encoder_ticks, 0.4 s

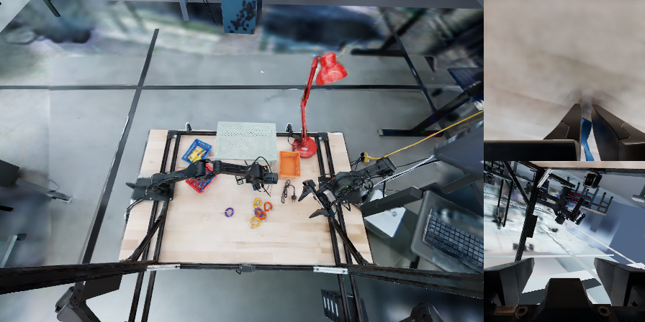R joints 24 5 0 4 -14 -19, -127 -249 198, -59 81 -2, -76 -56 -32, 79. L joints 4 149 125 -68 -31 71, 107 -20 14, 51 8 -86, -31 94 -10, 7. Camera -307 26 1043, 43 0 -90, 1 -100 0
2316,2109,2052,2095,1885,1829,79,2095,3747,3467,1270,1696,2859,7

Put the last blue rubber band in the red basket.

2316,2109,2052,2095,1885,1829,79,2045,3699,3515,1153,1704,2802,0
